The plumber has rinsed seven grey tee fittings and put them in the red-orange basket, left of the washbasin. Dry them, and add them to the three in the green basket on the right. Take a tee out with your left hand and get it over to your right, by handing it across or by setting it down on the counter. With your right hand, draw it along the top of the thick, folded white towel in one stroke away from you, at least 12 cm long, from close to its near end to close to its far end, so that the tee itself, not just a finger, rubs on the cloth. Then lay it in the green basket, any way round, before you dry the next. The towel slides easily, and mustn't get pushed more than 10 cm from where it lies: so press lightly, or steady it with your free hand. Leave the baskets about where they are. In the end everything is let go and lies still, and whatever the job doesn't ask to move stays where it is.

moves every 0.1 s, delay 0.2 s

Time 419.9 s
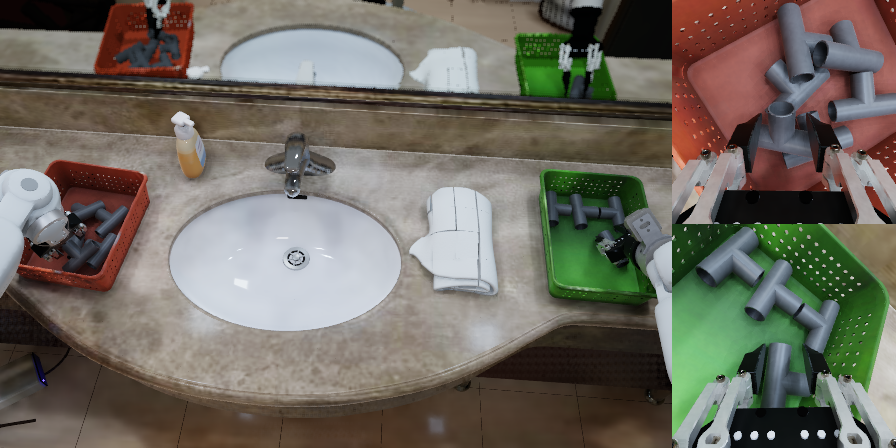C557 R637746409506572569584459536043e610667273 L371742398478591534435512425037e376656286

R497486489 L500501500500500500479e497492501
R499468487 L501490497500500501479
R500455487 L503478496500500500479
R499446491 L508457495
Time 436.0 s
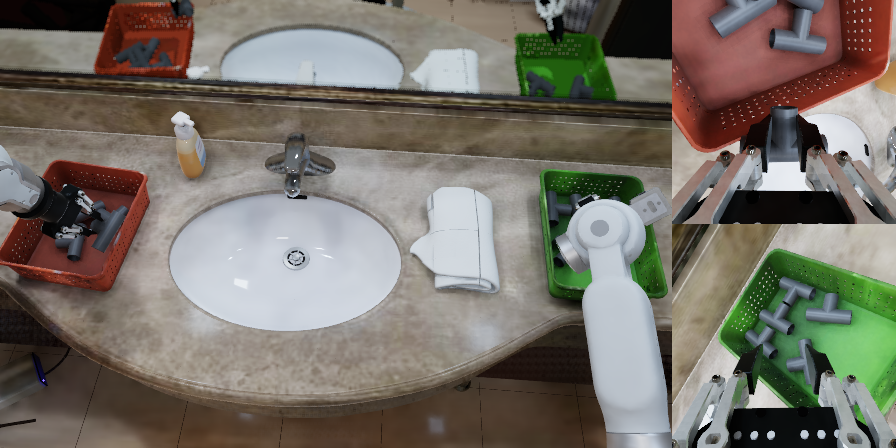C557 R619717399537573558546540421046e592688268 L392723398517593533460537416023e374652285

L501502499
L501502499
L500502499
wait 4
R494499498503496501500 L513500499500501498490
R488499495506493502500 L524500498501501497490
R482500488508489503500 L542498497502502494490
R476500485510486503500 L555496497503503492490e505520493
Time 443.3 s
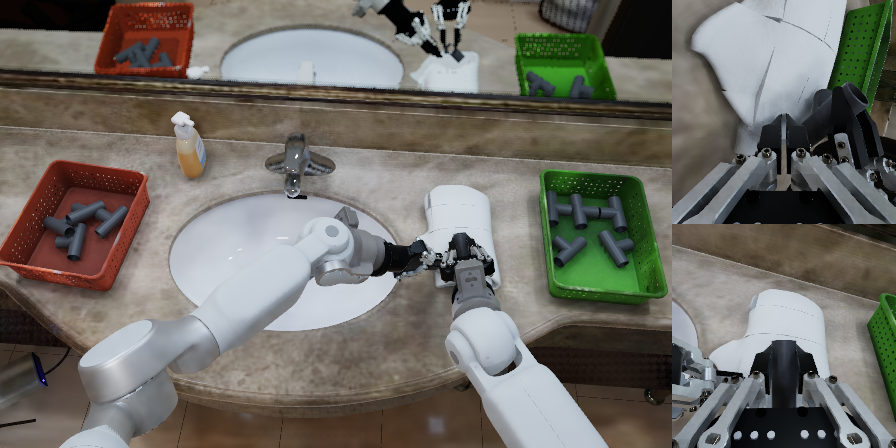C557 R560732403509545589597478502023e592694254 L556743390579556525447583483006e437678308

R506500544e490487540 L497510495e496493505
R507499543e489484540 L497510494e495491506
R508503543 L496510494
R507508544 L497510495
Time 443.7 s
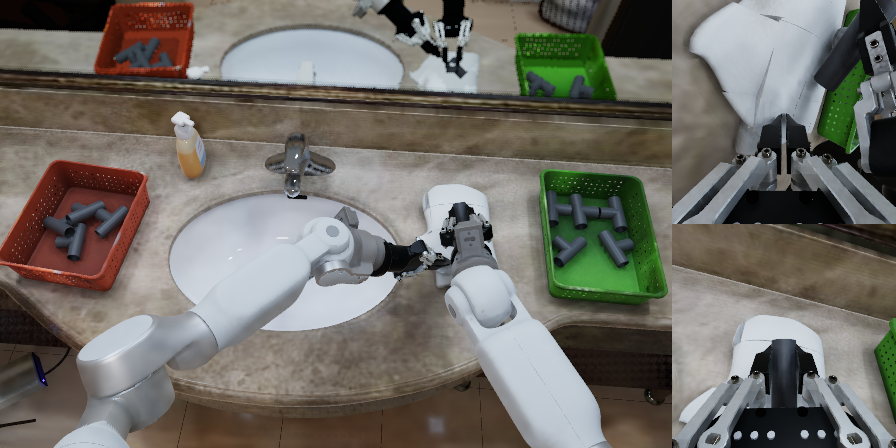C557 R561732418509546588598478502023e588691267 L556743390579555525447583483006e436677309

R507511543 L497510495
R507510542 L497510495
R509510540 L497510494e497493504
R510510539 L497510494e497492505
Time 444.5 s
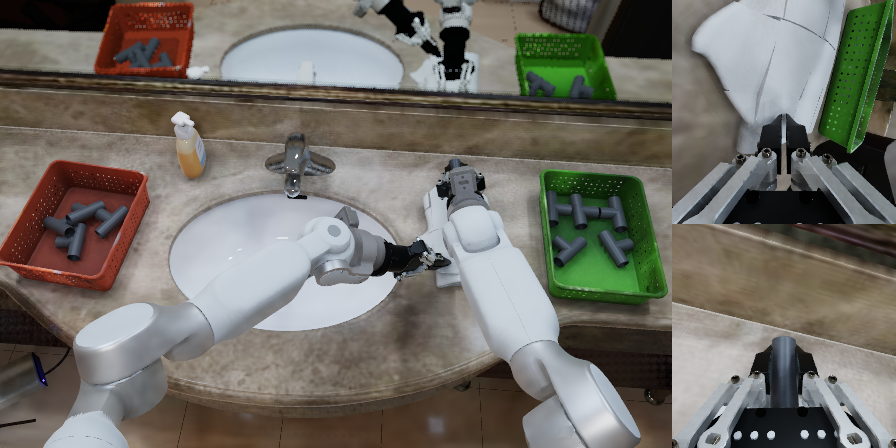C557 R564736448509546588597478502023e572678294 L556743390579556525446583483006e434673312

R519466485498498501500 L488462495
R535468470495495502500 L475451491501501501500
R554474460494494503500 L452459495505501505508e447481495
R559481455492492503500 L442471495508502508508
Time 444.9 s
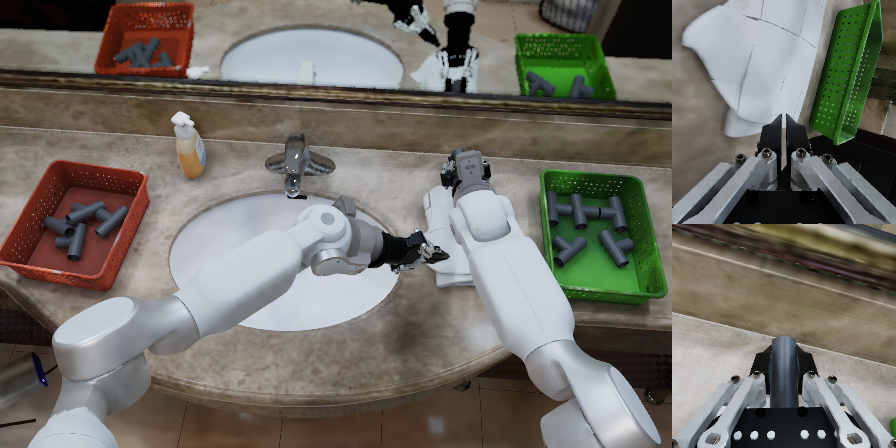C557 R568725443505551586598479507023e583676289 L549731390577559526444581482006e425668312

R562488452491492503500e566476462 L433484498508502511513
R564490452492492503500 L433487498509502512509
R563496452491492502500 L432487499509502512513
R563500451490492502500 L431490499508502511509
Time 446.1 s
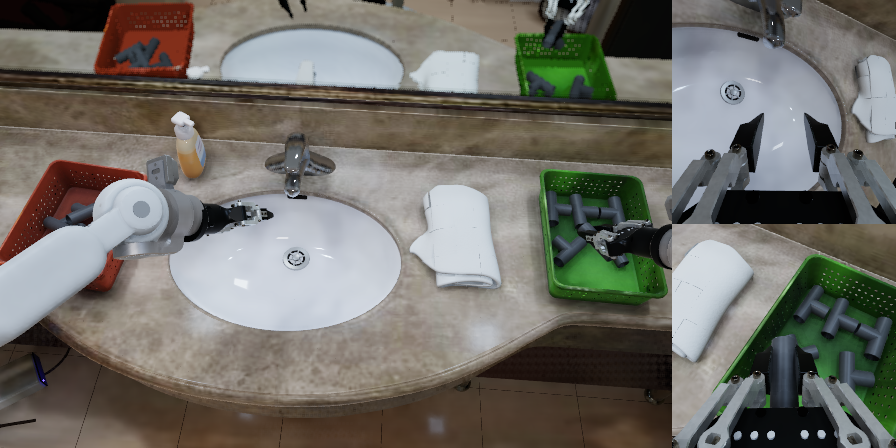C557 R614723395472573562591501541022e624655260 L465716399547572551414549511039e376647290

R507496501 L427512501507500512500
R506495503 L427513501507500512500
R505496503 L425514502508499512500
R505496502 L424516502507499512500
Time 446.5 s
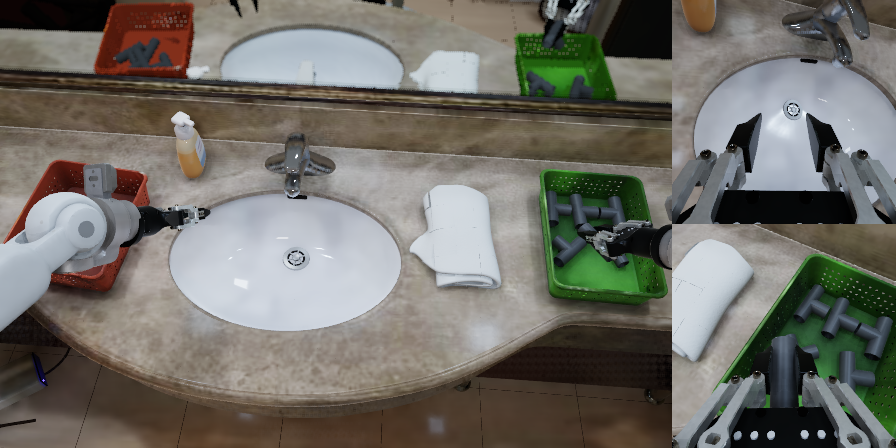C557 R614723395472573562591501541022e624654260 L435717402537570561407533518043e367642279

R504496502 L428517501506500511500
R504496502 L430516502507499511500
R505497502 L445514500505499509500
R505497502e503492500 L460513499503499506500
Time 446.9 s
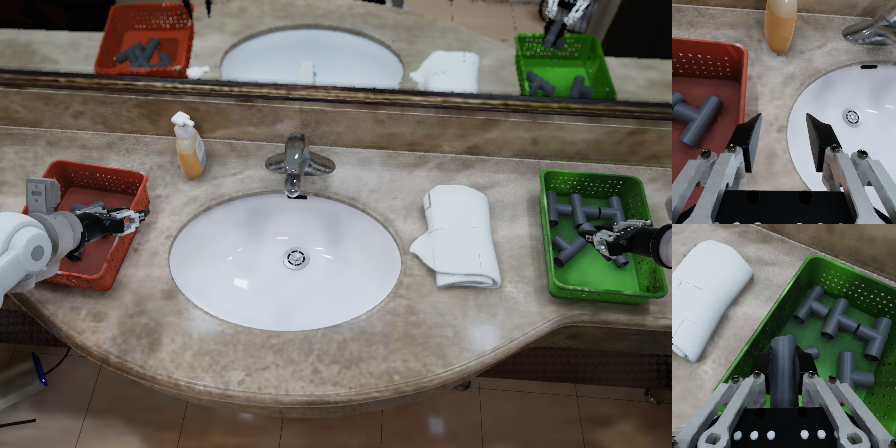C557 R614723395472573562591500541022e624653260 L406720406526566571403515521043e363639272

R505496502e503492500 L480508499
R507496501 L491508496
R507495502 L500504498
R506496502 L500504498
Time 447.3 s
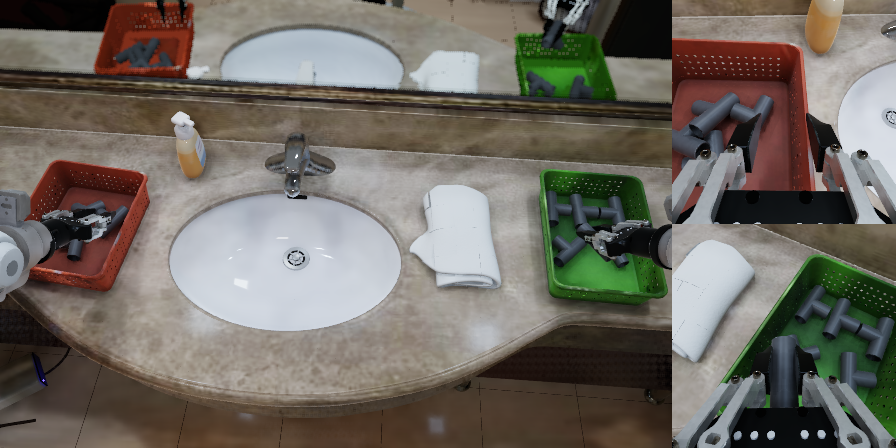C557 R614723395472573562591501541022e625652260 L392723407520564574402507521043e362638269

R506497502 L500504498
R505497502 L500504498
R505497502 L500504498
R505496502 L500504498
R505496502 L501504498
R505496502 L501503498
R505497502
R505497502
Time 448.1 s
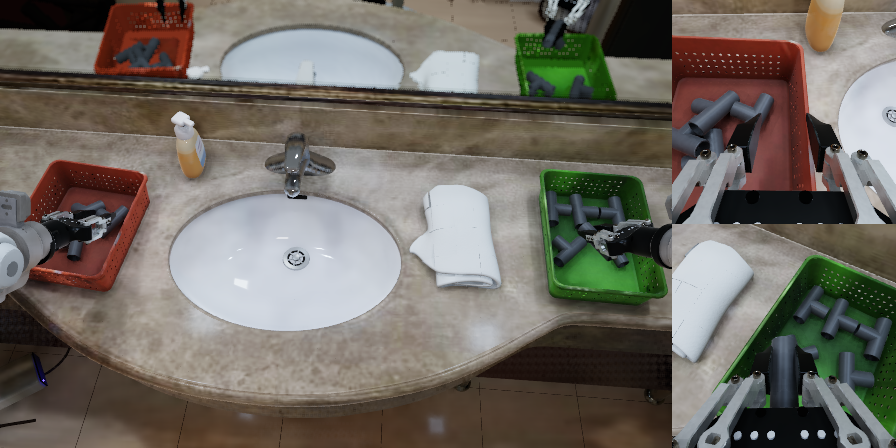C557 R614723395472573562591501541022e625652260 L392724407520564574402507521043e362639269

R504497501
R503497501
R504497501
R504498501
R504498501
R504498501
R504498501
R503498501
R502498501
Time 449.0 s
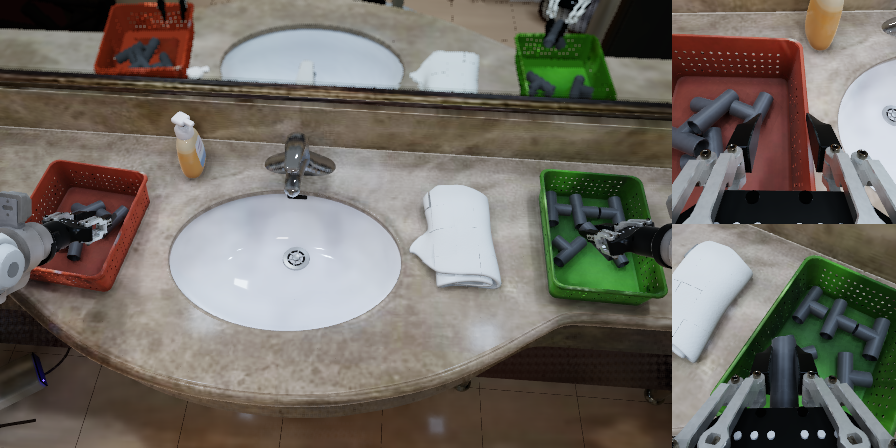C557 R615723395472573562591500541022e625652260 L392724406520564574402507521043e362639269

hold
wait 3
R499512502501500500490 L490503500501500502500
R498525504 L480506500502500503500
R495541503 L471521501503500504500
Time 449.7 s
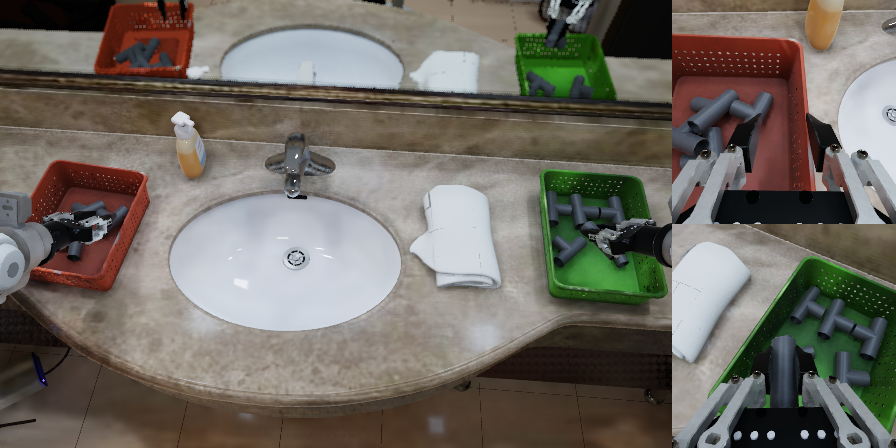C557 R616722396473572563592500540022e625652261 L392724406520564574402506521043e362639269

R494547504 L469533502503500505500
R495544504 L482545502501500503500
R495538503 L493545504
R497521501499500500525 L500536509
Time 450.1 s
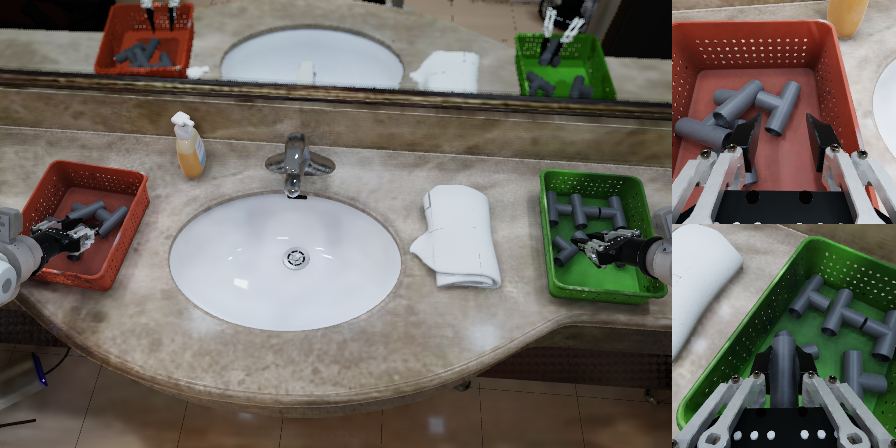C557 R615736398473572564592499540022e621657264 L382733407517562577402501522043e364642271

R497510499499500500525 L499524512
R498503500499500500519 L499513515
R498503500499500500505 L499511513e510515511
R500495495 L499506509500500500460e506511505
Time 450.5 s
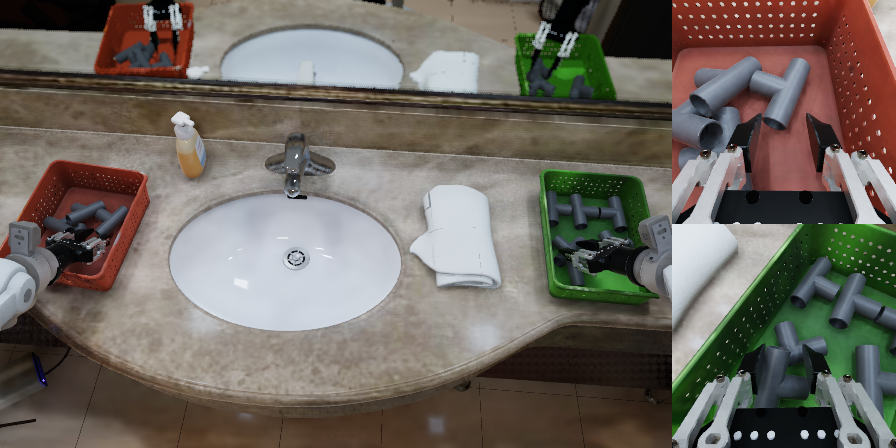C557 R615743399473572563592500540043e618660267 L383746411517562577402500522043e368648277

R502487489 L498501504500499500460
R506471487 L498499502500499500469
R506458488 L500499502500500500476
R504451491 L503488500501500500476
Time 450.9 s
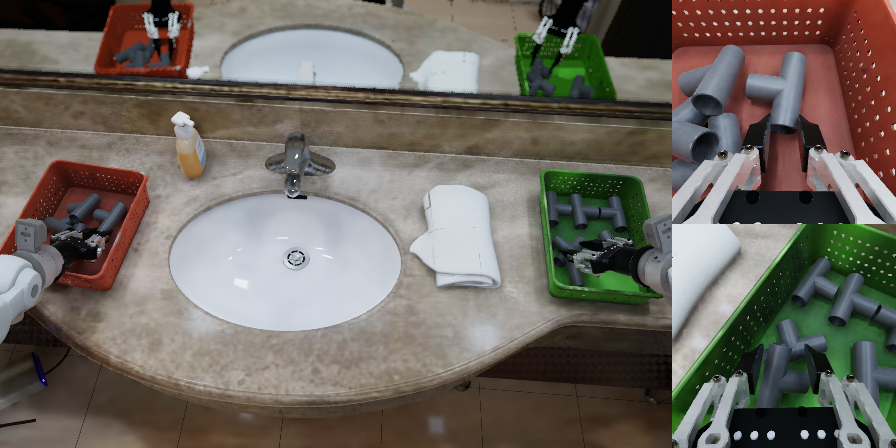C557 R615739396473573563592500540045e620658264 L383749414517562577402500521025e371652279

R503450493 L505477498501500500476
R501461495 L509456496
R501472497 L514442495
R499487498 L532444495512509499490
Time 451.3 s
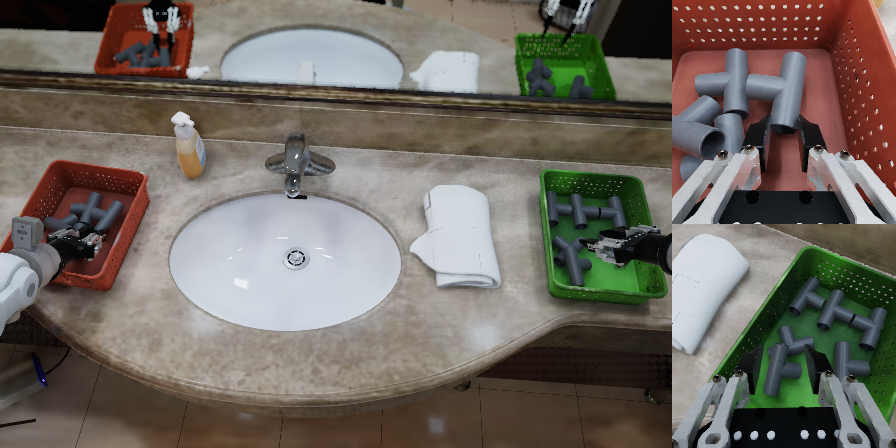C557 R617722392473573563592500539045e626651257 L383744412516563576402500520025e368649277

R499495499 L548456494522516498490
R498500499 L549483488522518498490
L543493490522517499490
L530498493516512500490e504518499
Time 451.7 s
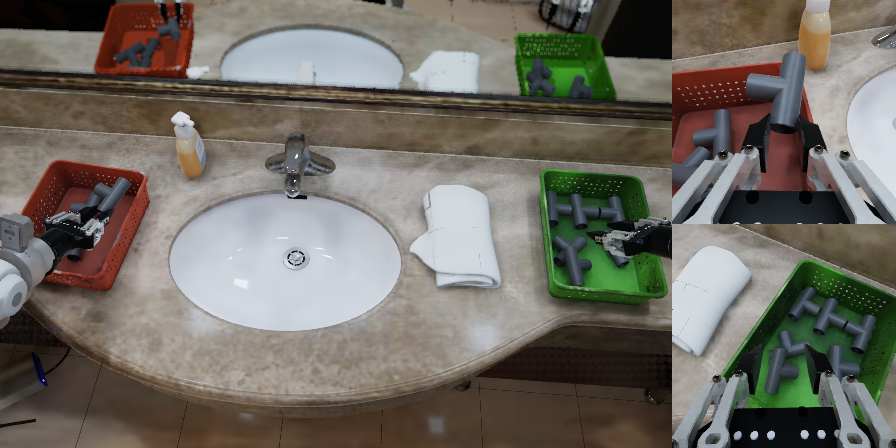C557 R617717392473573563592500540045e628649256 L395723410528545585406496533025e363643268

L520501495511508500490e504516500
L508496500506503499490
hold
hold
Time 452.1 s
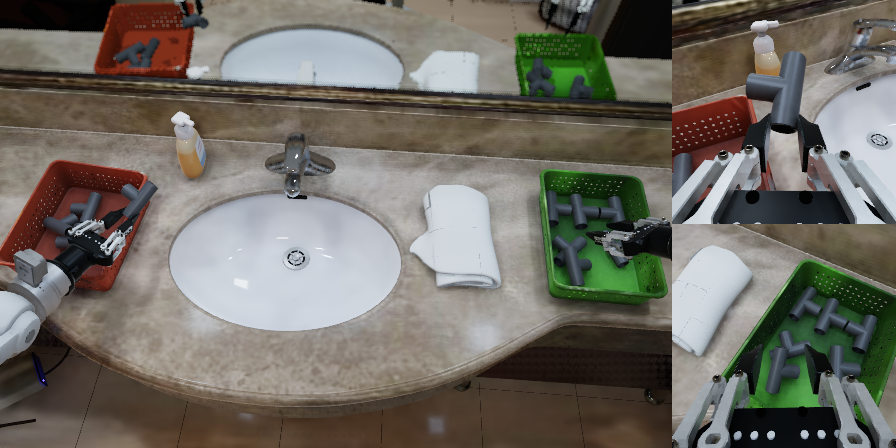C557 R617717392473573563592500540045e628649256 L407721406543526587412488546025e364647268

L500498501
L500498501
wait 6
R493498498500502502500 L511500498
R487497495500505505500 L523499495501501501490
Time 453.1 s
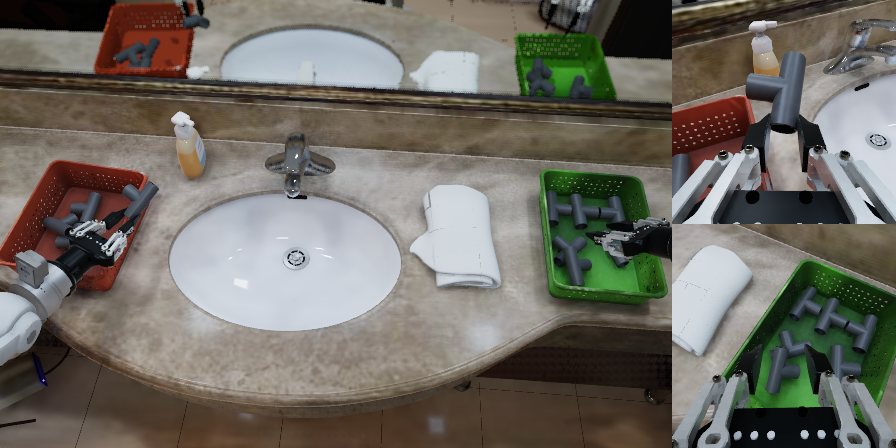C557 R617717391473573563592500540045e628649255 L407721406543525587412489547025e364648268

R476496490499507507500 L545499490
R471496487498509508500 L557501486500502501490
R460494484498510511500 L570500483500503501490
R455493481498512513500e506497479 L573500482499502501490
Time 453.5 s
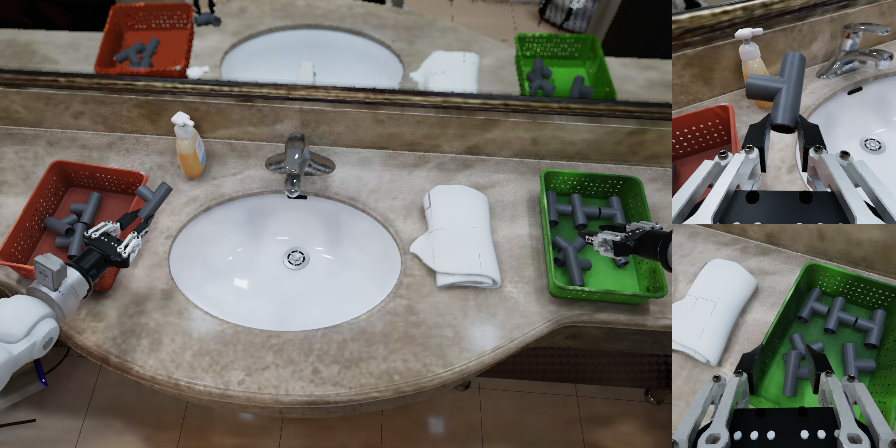C557 R611715390473571565595508531045e629649251 L417720404542525587412486546025e364648268

R453494479498513513500e506495480 L575499482499502501490
R453494478498513512500 L575498482500503501490e509522505
R451493478498512513500 L574497482500503501490e512526506
R451492479498512514500 L571498482500502500490
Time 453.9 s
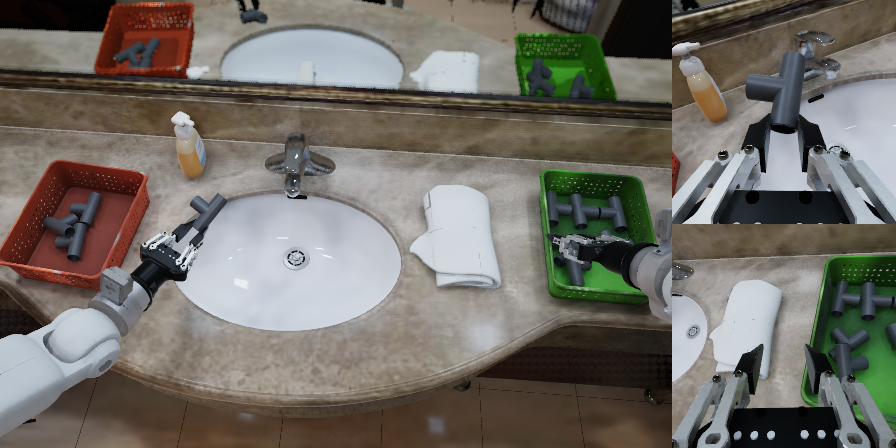C557 R594711384474567570596526510045e630649244 L443720398542526587414483547025e366651270

R452492480498513514500 L571497483501502500490
R451492479498513513500 L571498482500502501490
R448492479498513514500e496512500 L571498481500502501490
R448491480498513514500e493517503 L570496483501502501490e530535515
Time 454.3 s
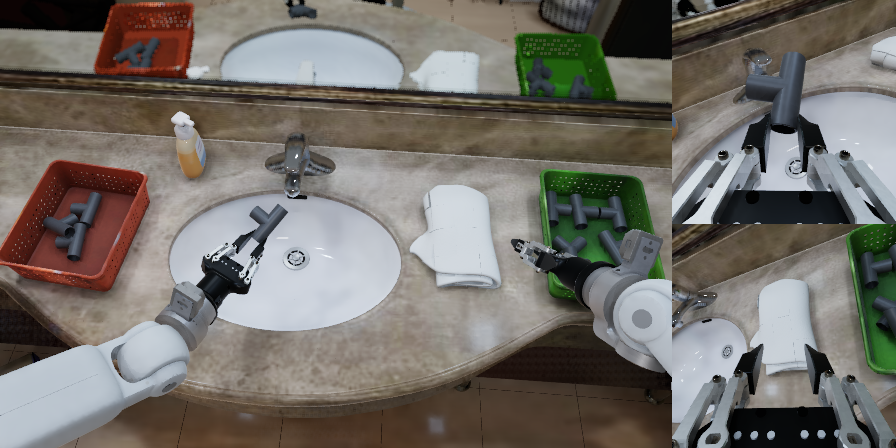C557 R574707377477563574588547487045e629653239 L474719389543527586415481549025e375664276

R449492480498512514500 L570497484500502502490e535537514
R448491481498512514500 L568498483500502501490
R456497490499510512500 L568496484
R460500498500507510500 L567499483500502502490
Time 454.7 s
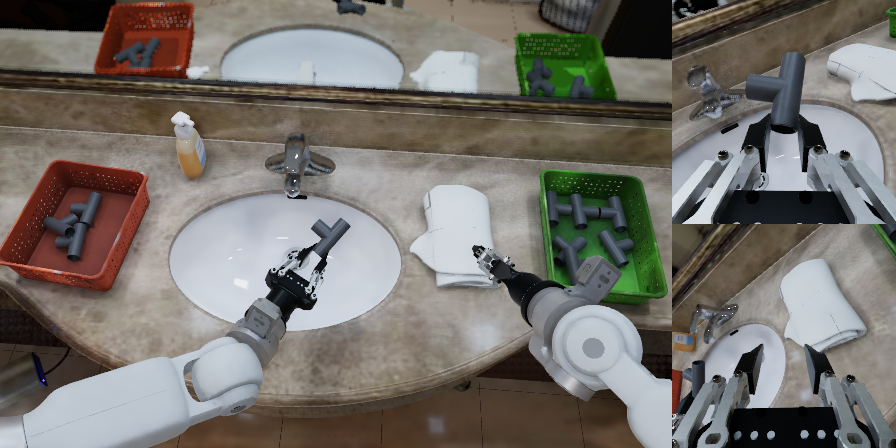C557 R558704371481561577574560471045e627659240 L498718383544527586416478550025e386675281

R477507504499504505500 L564499484
R486508509 L559498487500501502490e548527507
R495509515 L545500490e539521503
R494511515 L531501493
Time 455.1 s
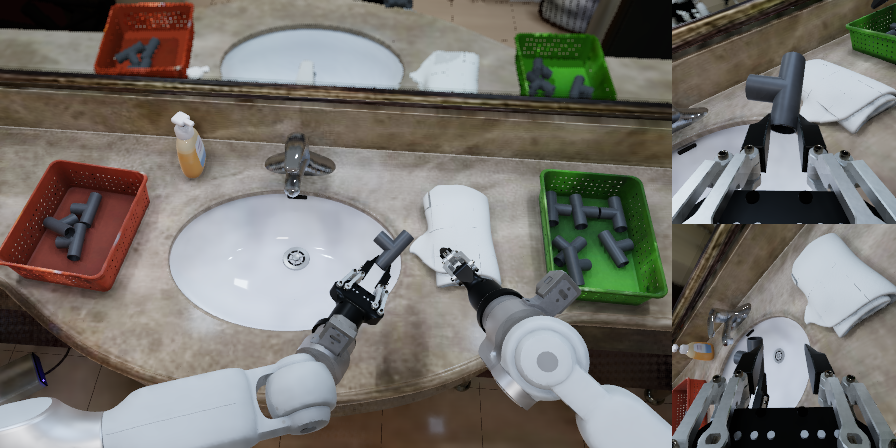C557 R546704371482559578565567464045e621669245 L525716376545528585418476552025e404685287

R493513518e486516509 L513502498
R493514519e485517510 L506502498
R494513518
R495511517
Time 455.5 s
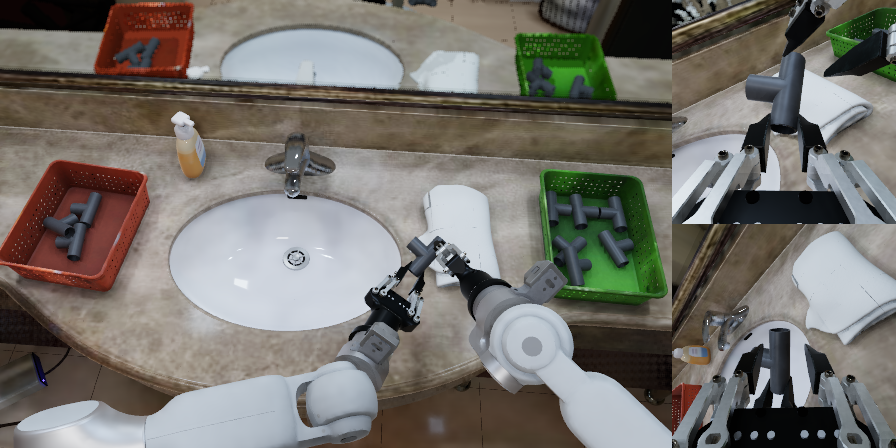C557 R545709378482559578565567464045e617673249 L536716373545528584418476552025e415691288

R496507510500500501460
R497503505500500501460 Le498496505
R498501502500499500466 Le498496505
R500501502500500500479 L500498501
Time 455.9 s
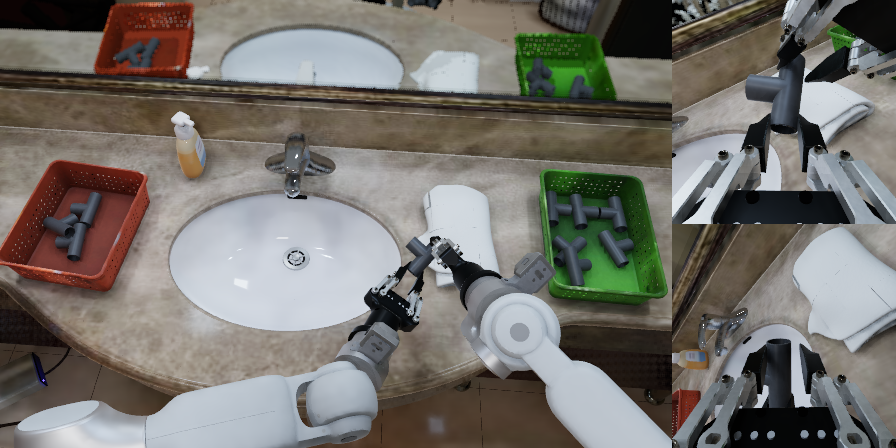C557 R543712383481559578564568464023e613677252 L536717373545529584418476552025e415690289

R500501501500500500478 L500498500
R500501501500500500478 L500498500
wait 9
R501501500500501500504 L500498499501501500520
L500498499501501500520
R505502506 L496497490500500500517
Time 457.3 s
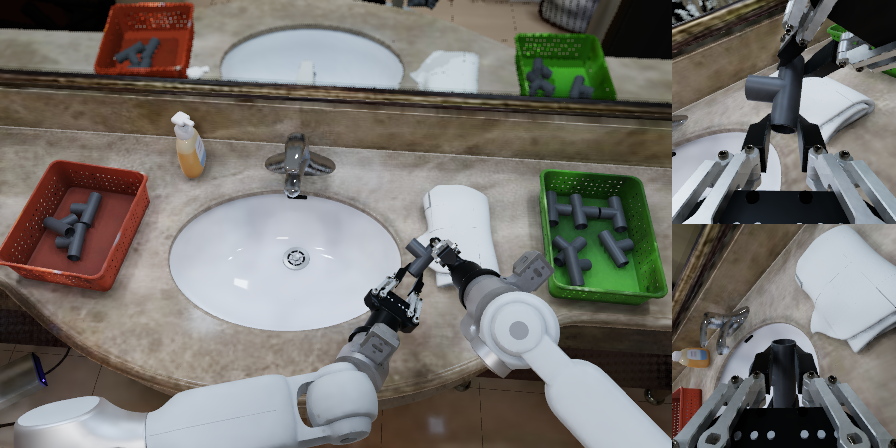C557 R543712383481559578564568465023e613677253 L535717373545528585418475552025e414690289

R504501511 L490500482499500501505
R515498516501498498500 L502513493492507502491
R525496517502497496500 L515525509486513502494
R540497518503497491500 L520528533485514503488
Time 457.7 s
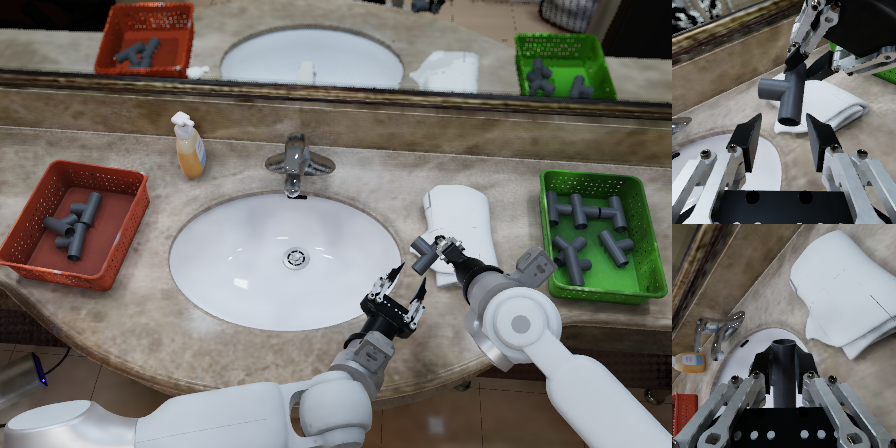C557 R546714386482560578565567464023e613676253 L535715369548529583420477555042e412688290

R548500516504496486500 L525537544484516504488
R539514515505494482500 L527538550484516504488
R527528513505492480500e499501501 L523540551484515504488
R511536509503493485500e493509503 L513543539488509504488
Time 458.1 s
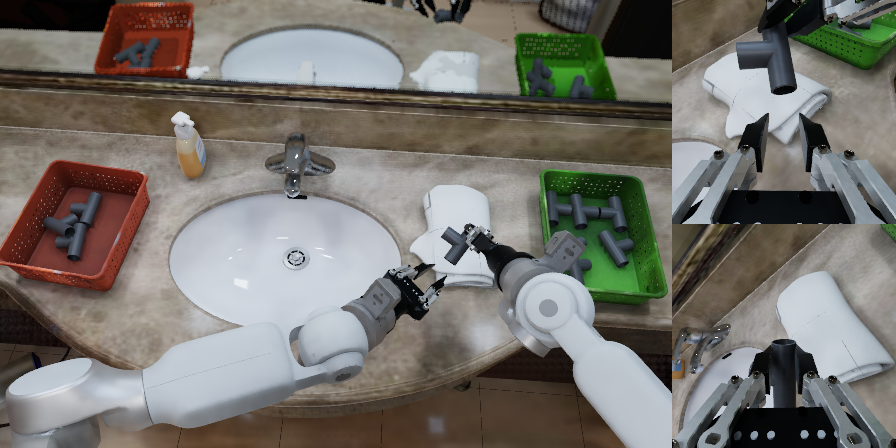C557 R564716393488558580579555472023e617672254 L551727379567549556440492580026e418680301

R504536507501495491500 L501545530492504504488
R499528504500497496500 L495543513495502503490e518497507
R498519503 L491533508498499502494
R496511504 L492521502
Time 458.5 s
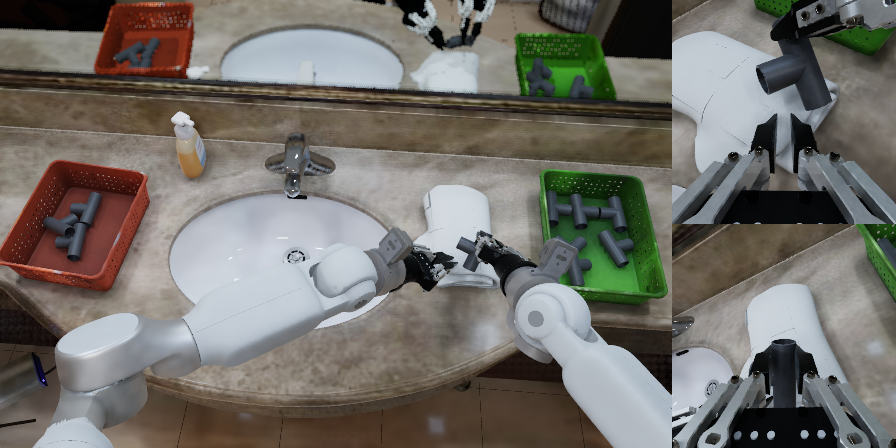C557 R569728396492558581589541479023e615673255 L557739389572556542450500587012e429674310

R495509503 L495514499
R495504518 L494513498
R495500534 L494512498
R496496543 L494512498
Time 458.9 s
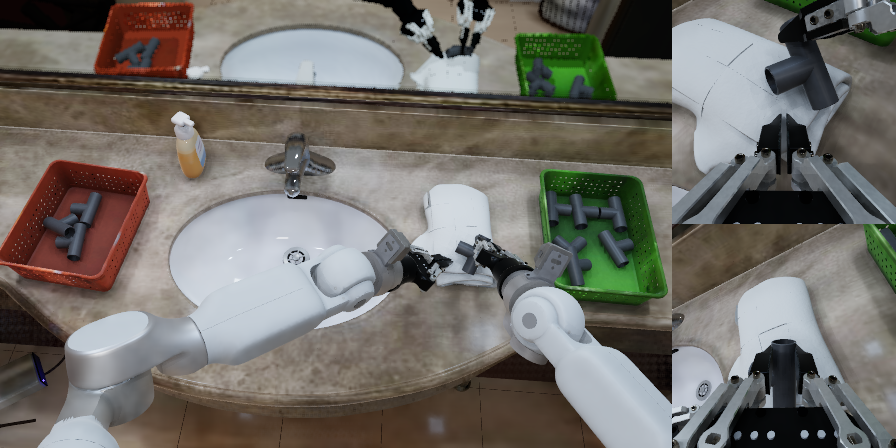C557 R569733399492558581589541479023e613675257 L557743391572556542450499586006e431674310

R498495544e474507532 L494512498
R498496544e472506532 L494511498
R497494544 L494511497
R498500543 L495511497
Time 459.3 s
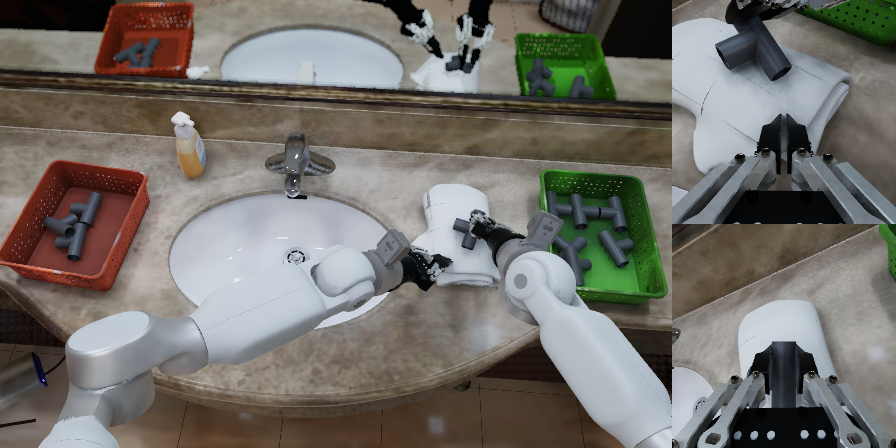C557 R569733415491558581589541480023e605677269 L557743391572556542449500586006e432674310

R497506542 L495510498
R497510541 L495510498
R497507541 L495510498
R498506541 L495510498
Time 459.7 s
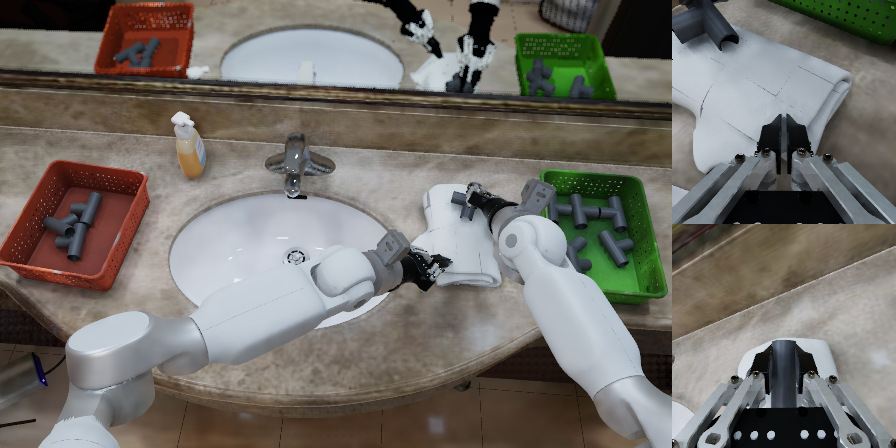C557 R570734432491558581589541480023e594675283 L557743391571556542449500586006e432674310

R498506540 L495510498
R498498529 L497505499
R499491517 L498501500
R499479506 L498490500
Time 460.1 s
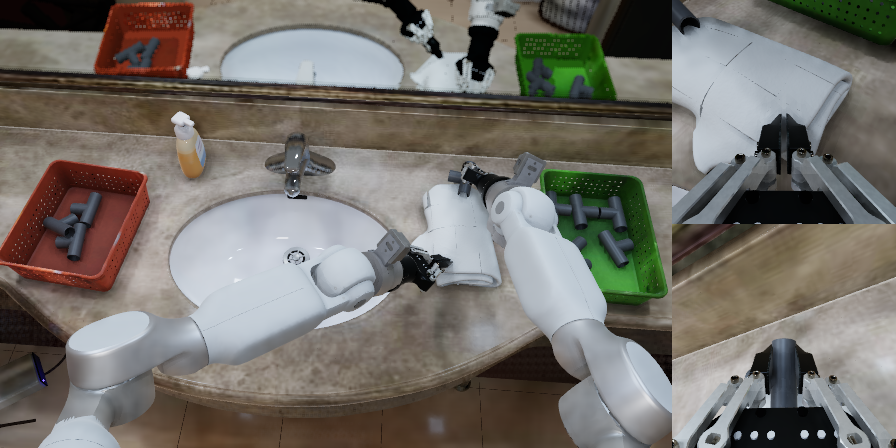C557 R570737448491558581589541480023e580668298 L557743391571556542449500586006e431674311

R497470500 L498480500
R512466487499504499500 L489461496
R529469474497510497500 L482446493501499499500
R541474463495513495500 L463452496501491498508
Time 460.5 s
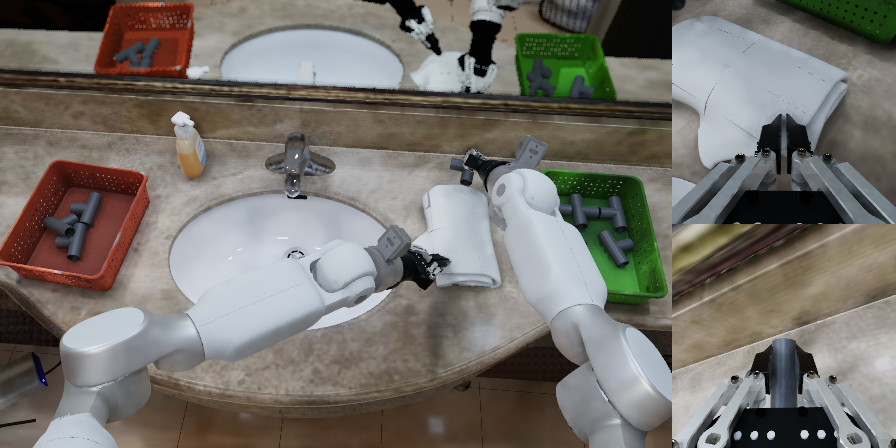C557 R572730448494560580589540477023e581666299 L555740390570559541449500586006e428673311

R546481458494515495500 L450465498501484498508e455496484
R549485457494516494500 L440480499499481498514e457499479
R550488456494516494500 L440481501500481498510
R550492456493516494500 L439482503500480498514
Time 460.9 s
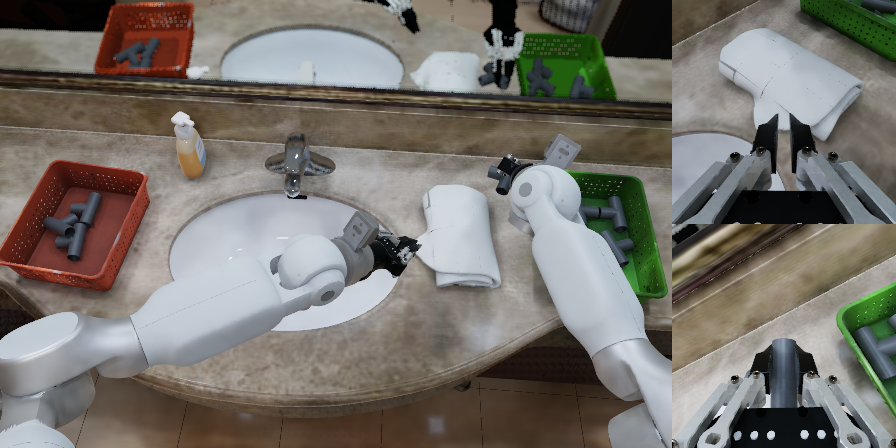C557 R591722432516567573584530454023e594670288 L536725391562558553435500576014e412670307

R553495456493517494500 L438483503499479498510
R553498457493517494500 L438484504499479498513
R553500457493517494500 L437486505500479498509e476494483
R551502459494516495500 L436488505500479498511e478492486
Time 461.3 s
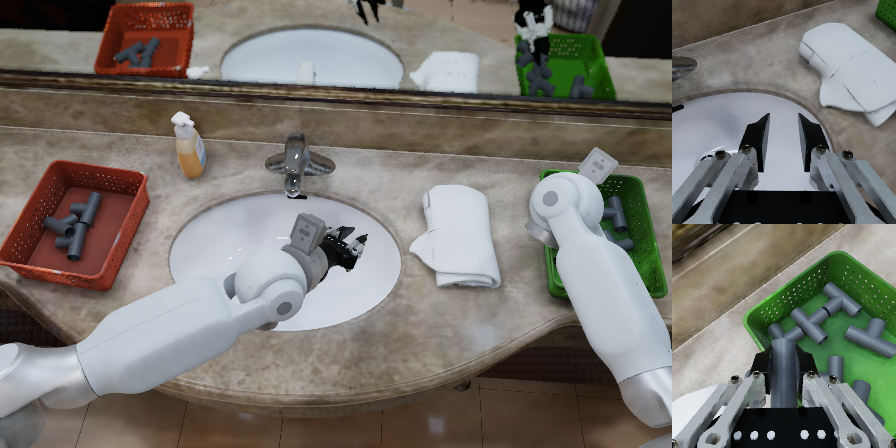C557 R613721413540572557571515431023e601672281 L509720394543559569415502552029e399672298

R548502461494515495500 L435490506500479499507
R537501470495512496500 L435493506499478499509
R526500479497508497500 L434496506499478499506
R512500490499504499500 L433497507500478499507
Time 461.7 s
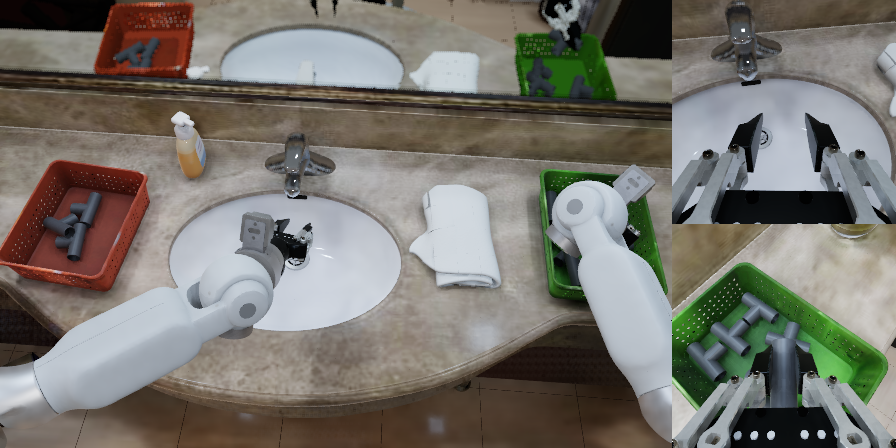C557 R635722394558573537552502415023e604672277 L477717397517560578402504518042e389670290

R504499497 L432499506500478499500
R499498501 L432501506499478498500
R498498501 L431503507499477498500
R498498501 L430504508500477499500e501508492
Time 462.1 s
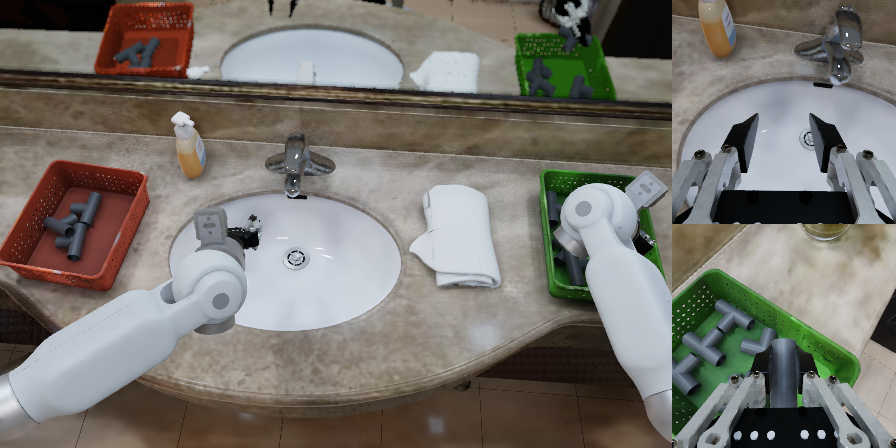C557 R638722391560573533549500413023e605672276 L453717400496560580401505491048e386671286

R499498501 L430506507499477499500e503510494
R499499501 L431509506499477499500
R499499501 L432509506500478499500
R499499501 L434510505499479499500
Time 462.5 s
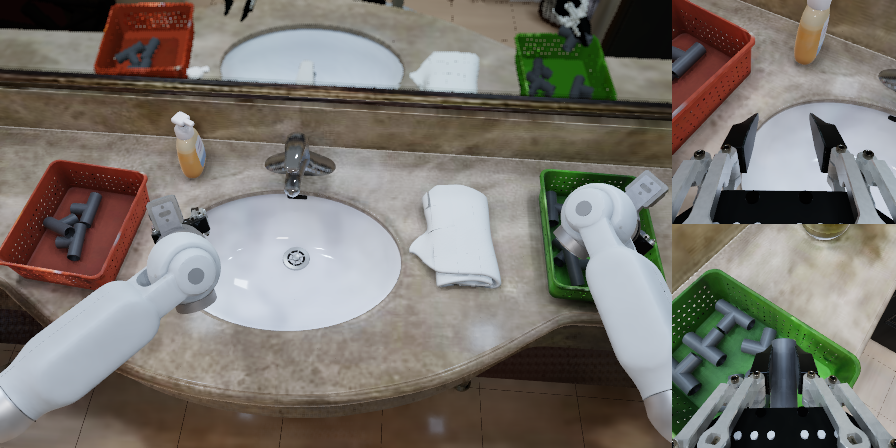C557 R638722391560573533549500413023e605672276 L425719403471561574409506459049e386673284

R499499501e505494500 L437508505499479499500
R499499501e505494501 L452504506500484499500e510506506
R501496501 L465503504500488499500e509506505
R500497501 L482503501500494499500
